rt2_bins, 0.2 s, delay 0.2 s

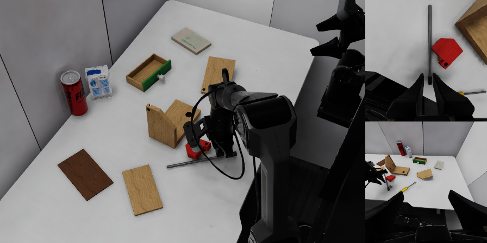R 97 -275 241, 84 14 -53, 14 -99 -3, 100. L 230 58 54, -1 0 -100, 65 -76 -1, 20. Camera -14 731 1023, 30 -57 -77, -89 -46 0

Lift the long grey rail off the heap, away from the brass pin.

0 128 128 128 128 128 128 0 128 128 127 128 128 128 205
